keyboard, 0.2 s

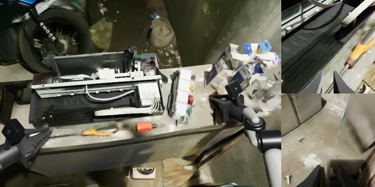R 325 693 348, -46 56 69, 83 -1 56, 18. L -232 615 183, 64 40 65, 72 -2 -70, 11. Camera 713, 6 88 46, 100 -7 0

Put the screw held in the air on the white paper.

-
